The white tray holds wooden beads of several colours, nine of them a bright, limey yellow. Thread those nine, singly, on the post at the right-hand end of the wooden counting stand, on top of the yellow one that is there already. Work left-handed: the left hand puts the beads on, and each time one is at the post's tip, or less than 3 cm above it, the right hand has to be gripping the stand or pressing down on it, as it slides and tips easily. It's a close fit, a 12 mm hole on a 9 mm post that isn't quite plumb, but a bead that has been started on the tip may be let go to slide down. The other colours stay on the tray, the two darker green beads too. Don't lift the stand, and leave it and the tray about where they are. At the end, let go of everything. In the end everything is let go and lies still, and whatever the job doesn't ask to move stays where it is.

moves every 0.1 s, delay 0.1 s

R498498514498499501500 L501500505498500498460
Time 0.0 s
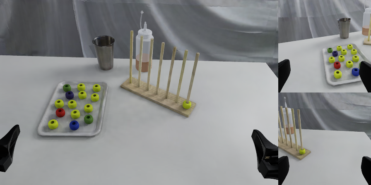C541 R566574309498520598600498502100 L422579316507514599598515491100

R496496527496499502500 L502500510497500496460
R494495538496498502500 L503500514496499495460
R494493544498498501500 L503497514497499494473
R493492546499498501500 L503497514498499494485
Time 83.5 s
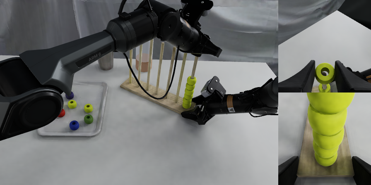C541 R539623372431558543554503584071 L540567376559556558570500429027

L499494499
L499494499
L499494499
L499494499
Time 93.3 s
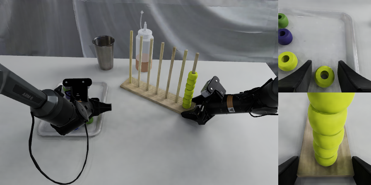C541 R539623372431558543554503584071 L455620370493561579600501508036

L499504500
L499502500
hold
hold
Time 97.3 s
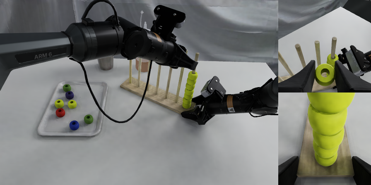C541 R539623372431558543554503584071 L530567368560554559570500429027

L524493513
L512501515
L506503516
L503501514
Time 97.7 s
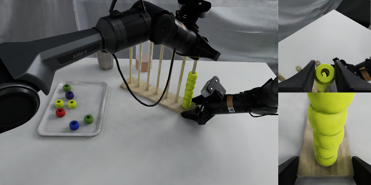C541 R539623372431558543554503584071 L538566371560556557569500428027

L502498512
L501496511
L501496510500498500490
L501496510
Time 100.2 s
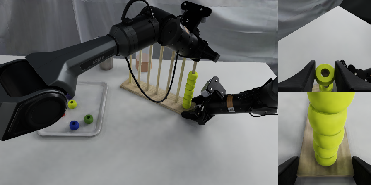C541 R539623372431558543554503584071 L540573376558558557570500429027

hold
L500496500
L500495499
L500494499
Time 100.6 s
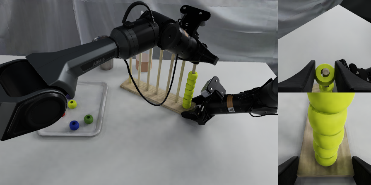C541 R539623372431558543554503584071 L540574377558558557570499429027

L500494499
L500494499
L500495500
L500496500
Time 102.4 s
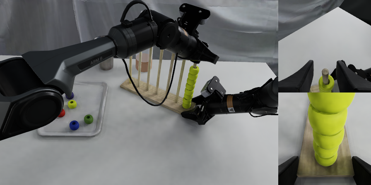C541 R539623372431558543554503584071 L539571375559557558570499429032

L472470472500500500506
L466466467
L465465466
L477477477
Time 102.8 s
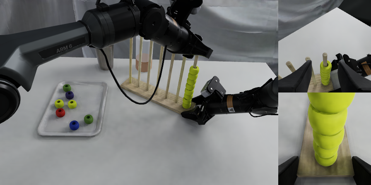C541 R539623372431558543554503584071 L529560365559557558570499429037

L489489489
L497499498
L500504500
L500504500
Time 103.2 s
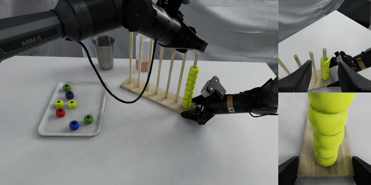C541 R539623372431558543554503584071 L526556363559556558570499429037

L500503500
L500503500
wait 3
L499504502
L494510507499499500500
L487519514498497498500
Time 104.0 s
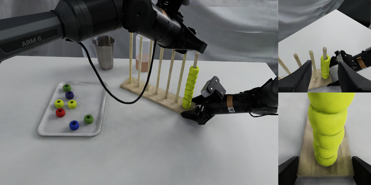C541 R539623372431558543554503584071 L526557363559556558570499429037

L477528521497495497500
L468536527496492495500
L457540531496489494500
L445543533497485493500
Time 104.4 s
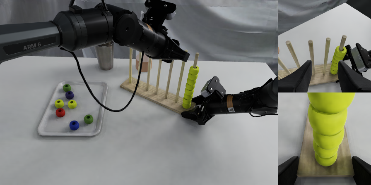C541 R539623372431558543554503584071 L517570370556559559575495434037

L432545533498481493500
L420547530499477494500
L409548525500474496500
L400548518500471499500
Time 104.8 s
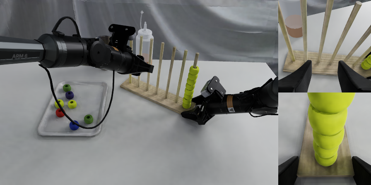C541 R539623372431558543554503584071 L490590380542559569589488457037

L395545508500470501500
L394541498501470504500
L398536489501471506500
L407530482500474507500
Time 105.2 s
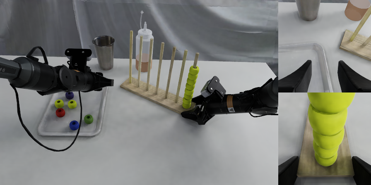C541 R539623372431558543554503584071 L459605381518562577598491484037

L420523479500478507500
L438516481500482507500
L460508487500488505500
L479501494501494503500
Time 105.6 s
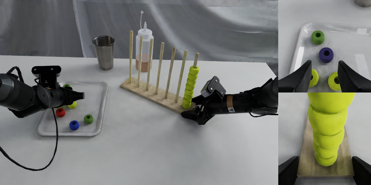C541 R539623372431558543554503584071 L433614374493563577600500510037

L492498498
L497497500
L498497500
L499497500
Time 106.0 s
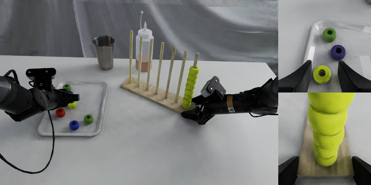C541 R539623372431558543554503584071 L431614373491563577599500512037

L499497500
L499498500
hold
hold
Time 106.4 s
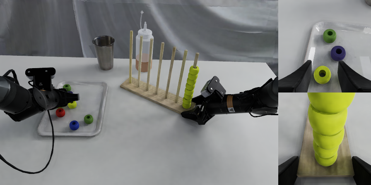C541 R539623372431558543554503584071 L431614373490562578599501512037

hold
hold
L499504502
L497508503
L498508503
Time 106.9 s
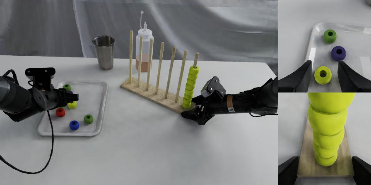C541 R539623372431558543554503584071 L430613374491562578599501511037

L498511502
L499513501
L499514501
L499514500
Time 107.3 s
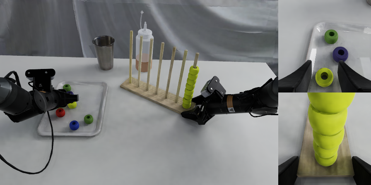C541 R539623372431558543554503584071 L430615375491561579599501511037

L499514499
L499514499
L500512499
L500509499
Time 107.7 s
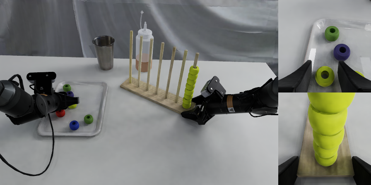C541 R539623372431558543554503584071 L430618375491561579599501511037

L500507499
L500506499
L500506499
L500505499
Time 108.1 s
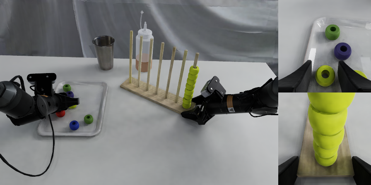C541 R539623372431558543554503584071 L429619374490562578599501512037

L500503499
hold
hold
hold
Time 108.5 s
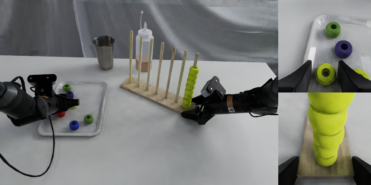C541 R539623372431558543554503584071 L429620374490562578599501512037

L501501500
L501503500
L501503500
hold
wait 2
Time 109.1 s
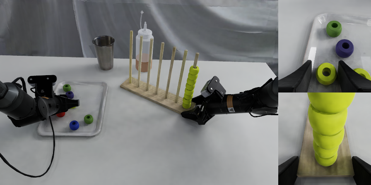C541 R539623372431558543554503584071 L429621374490562578599501512037

hold
L500500500500499500474
L500500500500499500474
L500500500500499500485
L500500500500500500485
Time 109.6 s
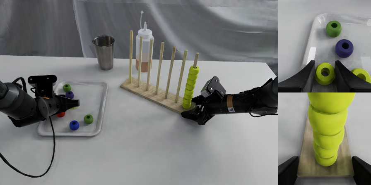C541 R539623372431558543554503584071 L429621374490562578599501513027

L500499500500500500485
L500479500
L500460500
L516462500500508500490
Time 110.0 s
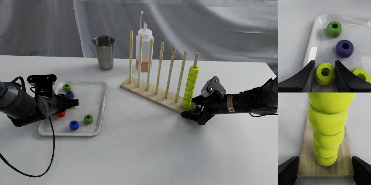C541 R539623372431558543554503584071 L429617374489562577599502513027

L532472500501515499490
L530487499500514499490
L535491498500517499490
L540490498501519499490
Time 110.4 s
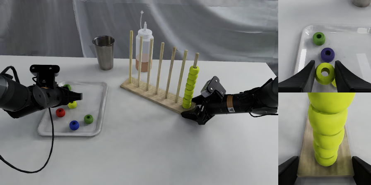C541 R539623372431558543554503584071 L437611373499562578600501500027

L532489499501515499490
L536488499501517499490
L539487499501519499490
L531489499501515498490
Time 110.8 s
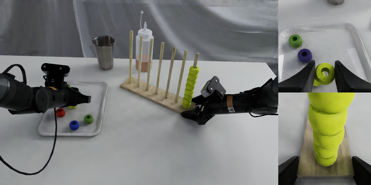C541 R539623372431558543554503584071 L446610373513562577599501483027

L534488498502513499490
L537488498502511499490
L544486498502511499490
L532489499501508500490
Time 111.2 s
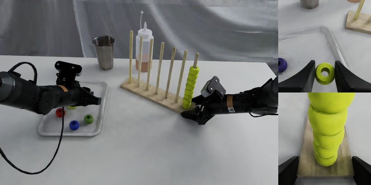C541 R539623372431558543554503584071 L460607371527560575594500467027

L536481498501509500490
L544472496500510500490
L554464495501512500490
L560458494502513499490
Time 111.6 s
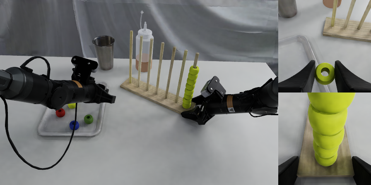C541 R539623372431558543554503584071 L474602370535560572590500456027

L559457494502512499490
L558457494501512499490
L557457493501511500490
L557459493501511500490
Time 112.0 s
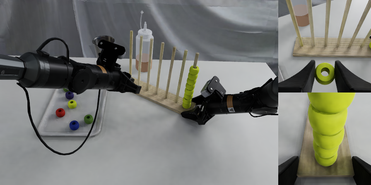C541 R539623372431558543554503584071 L494588369546558567583499444027

L557462494500510500490
L556465494500510500490
L556465494500509500490
L556464495500508500490
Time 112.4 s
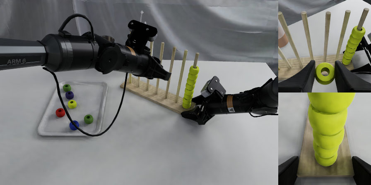C541 R539623372431558543554503584071 L514576367555556562575499434027

L556464498500508500490
L555464501500507501490
L539477508500504501490
L523491512
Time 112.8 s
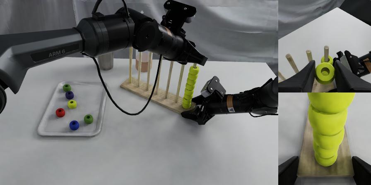C541 R539623372431558543554503584071 L534565368561555557569499428027

L511500514
L505502515499498502490
L503500513
L501497512
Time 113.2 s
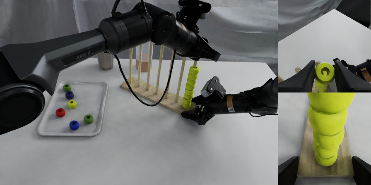C541 R539623372431558543554503584071 L539567371560556557569499427027

L500496511
L499496511
L499496510
L499496510
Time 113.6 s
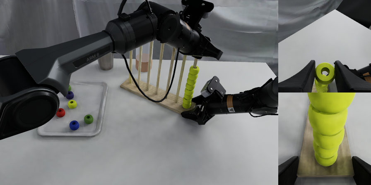C541 R539623372431558543554503584071 L541568374560556557569499428027

L497495507
L496495505
L496495503
L496495502
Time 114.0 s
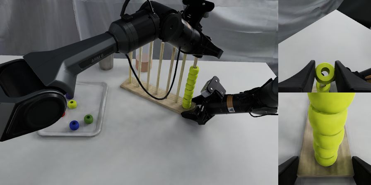C541 R539623372431558543554503584071 L541568375560557557570499428027

L495495502
L495495502
L496495502
L497495501
